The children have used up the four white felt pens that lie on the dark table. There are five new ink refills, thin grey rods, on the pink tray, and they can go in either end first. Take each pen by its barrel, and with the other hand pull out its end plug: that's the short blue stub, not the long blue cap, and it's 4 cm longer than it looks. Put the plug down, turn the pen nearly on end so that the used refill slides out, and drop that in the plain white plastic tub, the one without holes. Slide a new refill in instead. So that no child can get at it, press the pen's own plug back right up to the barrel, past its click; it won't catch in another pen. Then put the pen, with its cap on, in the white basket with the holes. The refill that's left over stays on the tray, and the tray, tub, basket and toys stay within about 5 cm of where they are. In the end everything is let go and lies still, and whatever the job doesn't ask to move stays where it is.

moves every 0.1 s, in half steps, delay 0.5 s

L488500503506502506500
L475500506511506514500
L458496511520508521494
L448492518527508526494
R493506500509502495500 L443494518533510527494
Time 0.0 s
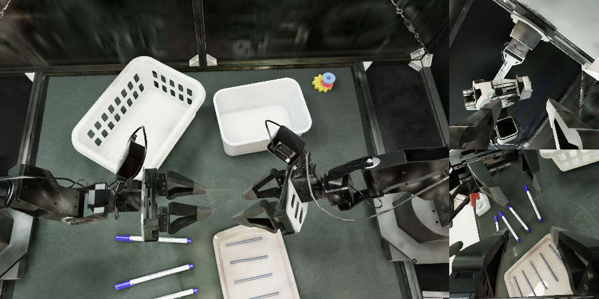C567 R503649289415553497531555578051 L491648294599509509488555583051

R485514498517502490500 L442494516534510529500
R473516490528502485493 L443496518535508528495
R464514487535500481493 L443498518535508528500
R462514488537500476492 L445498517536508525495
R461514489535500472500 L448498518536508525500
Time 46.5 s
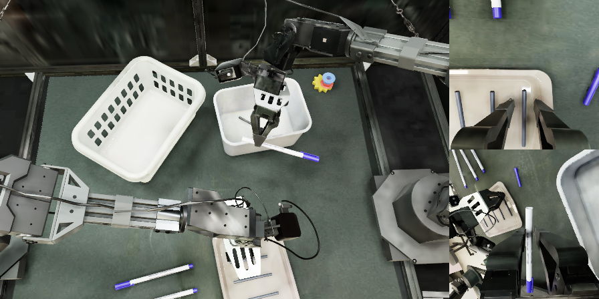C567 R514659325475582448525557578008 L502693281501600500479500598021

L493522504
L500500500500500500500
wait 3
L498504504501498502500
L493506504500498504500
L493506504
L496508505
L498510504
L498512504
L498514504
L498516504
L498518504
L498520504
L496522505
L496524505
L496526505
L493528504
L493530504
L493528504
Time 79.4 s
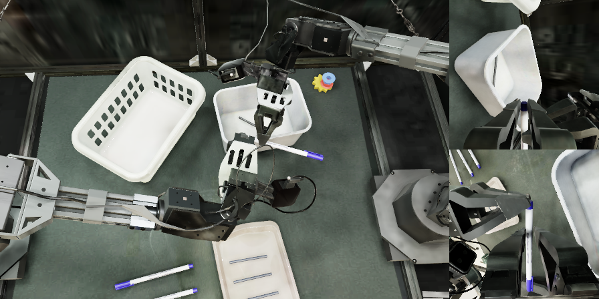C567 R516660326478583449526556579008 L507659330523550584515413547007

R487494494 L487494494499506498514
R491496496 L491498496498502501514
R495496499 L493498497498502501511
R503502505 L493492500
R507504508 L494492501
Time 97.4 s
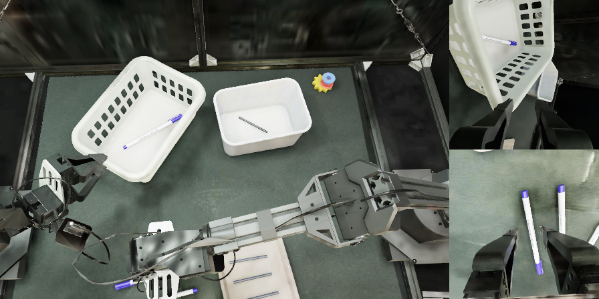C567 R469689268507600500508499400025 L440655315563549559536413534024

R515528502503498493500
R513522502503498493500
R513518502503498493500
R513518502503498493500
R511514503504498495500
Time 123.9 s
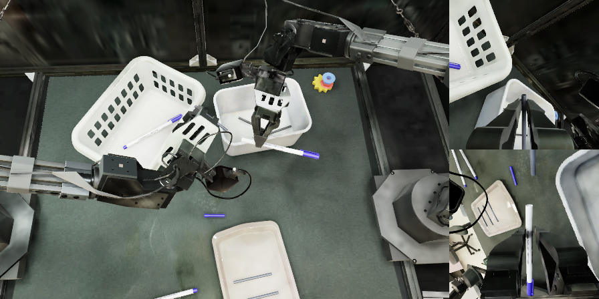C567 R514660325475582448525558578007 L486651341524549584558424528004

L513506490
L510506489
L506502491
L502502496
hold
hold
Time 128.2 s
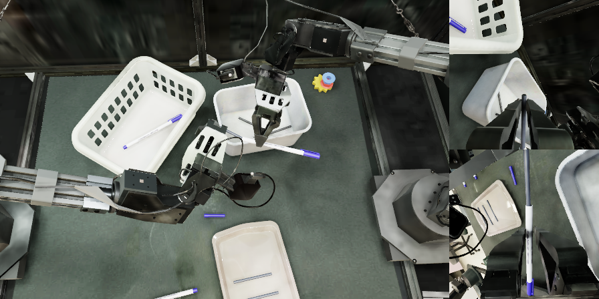C567 R515660325475582448525557578007 L492656335526550583532415542004

L508506490499498487497
L504502495
hold
hold
hold
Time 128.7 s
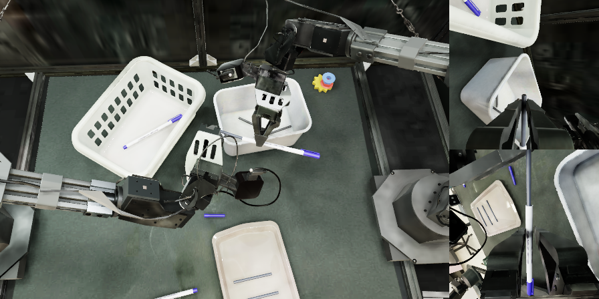C567 R514660325475582448525557578008 L494659334528549583514413547004

L516500495
L533502489
L547500485
L551500483499502503497
L548496483
L544498483
L528500488
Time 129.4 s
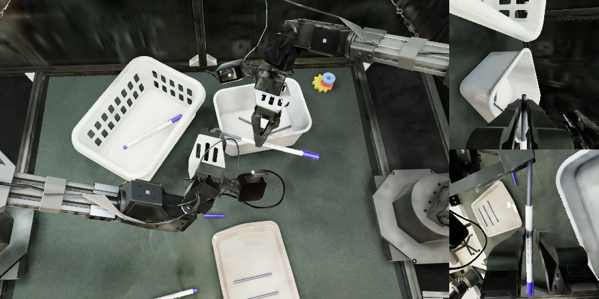C567 R514660325475582448525557578008 L496659333529548583512412547004

L513500494
L508500498500500500517
L505500497500502500517
L505500497500502500513
R502504503 L503496498
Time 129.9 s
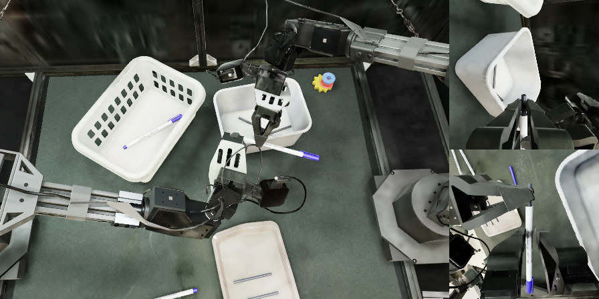C567 R514660325475582448526557578008 L505659330529548583513412547004

R503502505 L503496498
R502504503
R503502505
R503502505 L478490487
L458480476
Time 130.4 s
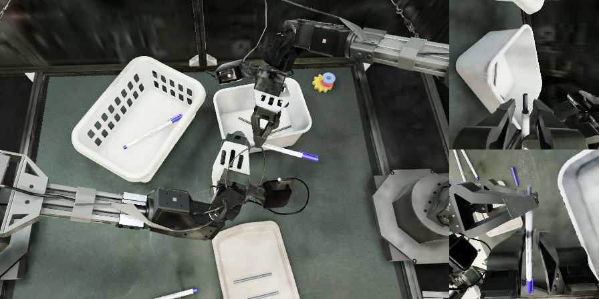C567 R514660324475581447525558578008 L506660330529548583513413547020

L440484471482496501500
L433488470469490502500
L444508469459488506500
L453528465457486507500
L466540462456486508506
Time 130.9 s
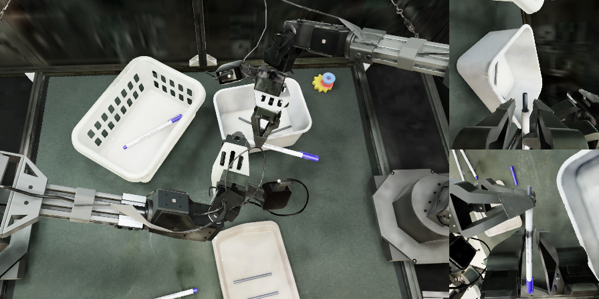C567 R514660324475582448525558578008 L503659328529548582514413546020

L475542462456486508506
L482538462455484506505
L484538463456484505500
L484542463456484508500
L485546460456484508500
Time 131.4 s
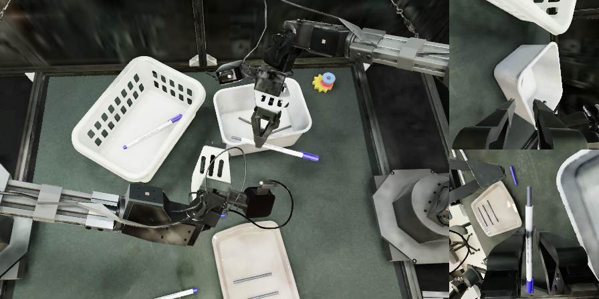C567 R514660324475582448525558578008 L494663319521570568514429569022

L484550458456484508500
L484550458456486508500
L485552460456486508500
L488552461454486509500
L492554472459486509500
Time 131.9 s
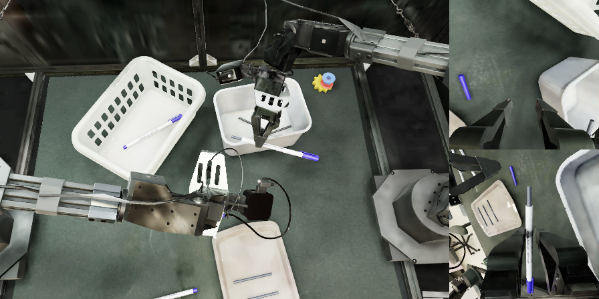C567 R514660325475582448525558578008 L490671309511589544510455589026

L493554481465488507500
L494548487471490506500
L499530494480494502500
L499524498488496500500
L501524502495498499500
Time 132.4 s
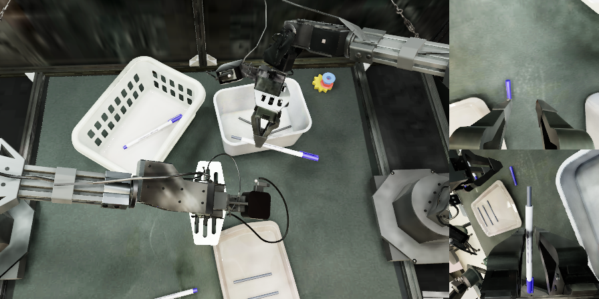C567 R514660325475582448525558578008 L488682299502599514503486599026

L499526503
L495528503
L491528501
L489528502
L489530502
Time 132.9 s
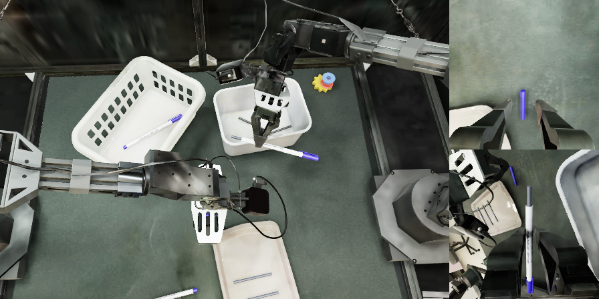C567 R514660325475582448525557578008 L488688297501600502499498600026

L489526502
L489520502
L488514503
L489512502
L489512502
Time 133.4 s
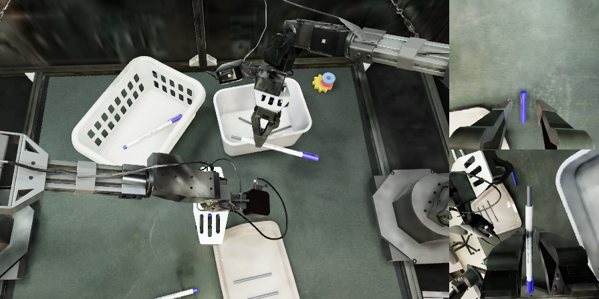C567 R514660325475582448525557578008 L488692297501600502499498600026

L492508502
L493506504
L498502504
hold
hold
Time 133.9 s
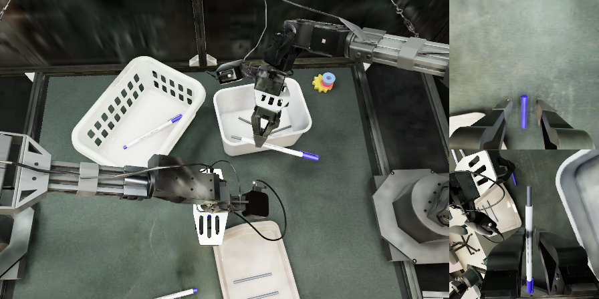C567 R514660325475582448525557578008 L488693297501600501499499600026

hold
hold
L502502499
L501506497
L501506497
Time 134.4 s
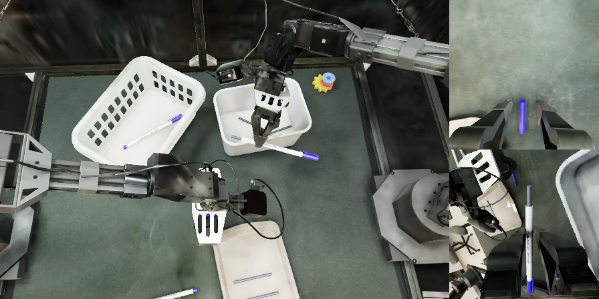C567 R514660325475582448525557578008 L487694297500600501499499600026

L499504498
L499502498498500501474
L496502498499500503474
L497500499501498502486
L500500500500500500495
L500500500500500500495
L500500500500498500494
L500478500504500500494
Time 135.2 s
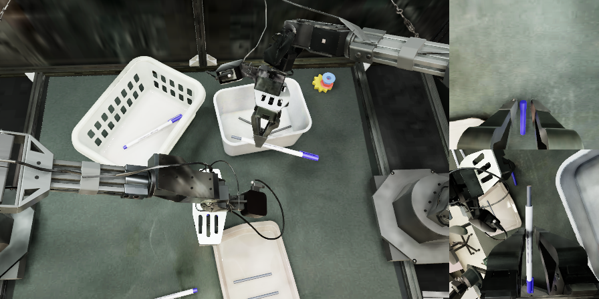C567 R514660325475582448525557578008 L487695297500600500499500600007

L499454503507502500494
L502432508521506497495
L509414515533510489495
L509412523541514487495
L502418531544516488495
L495432545543514490495
L493438554545512489494
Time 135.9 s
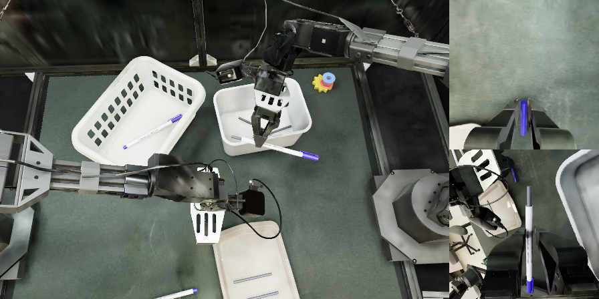C567 R514660325475582448525558578007 L485692299496600505499495600007

L491446559545512489495
L491448562545514489495
L491448559545516489495
L491448559546514491495
L491450559546514491494
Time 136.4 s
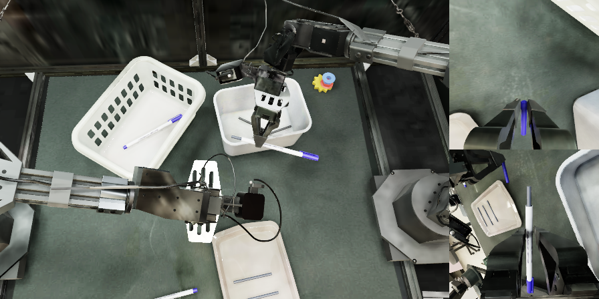C567 R514660325475582448525557578007 L485679308504593536508464593007

L493450558544514492495
L493450558543514490495
L495450557543514490495
L499460538530510491495
L513460537525508494495
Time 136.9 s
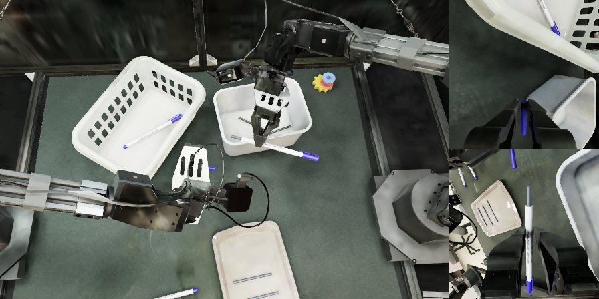C567 R514660325475582448525557578007 L482671322513576564514435574006

L525454541524506493495
L527464530517504494495
L525476515510500494495
L524486504504500495495
L522486501
